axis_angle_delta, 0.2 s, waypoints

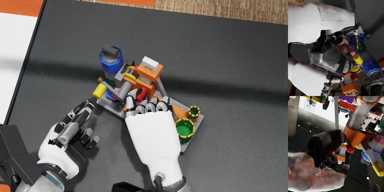R 367 10 153, 95 19 -26, 14 49 86, 14, tips 10 90 181, 0 119 180, -11 82 116, -28 85 117, -46 87 119. L 329 99 173, 92 -39 0, -19 -46 87, 31, tips 6 -80 184, -4 -128 181, -16 -84 118, -33 -83 117, -51 -87 118. Camera 93 -33 765, 40 6 -91, 14 -99 0

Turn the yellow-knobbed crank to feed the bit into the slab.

right position: 0.0 0.0 0.0; rotation: -0.13 0.06 0.99 0.1; gripper: 0.0; thumb: 0.0 -0.1 0.0; index: 0.0 -0.1 0.0
left position: -0.6 0.6 0.2; rotation: -0.99 -0.15 -0.08 0.3; gripper: 3.8; thumb: 0.0 0.0 0.0; index: 0.0 0.0 0.0; middle: 0.0 0.0 0.0
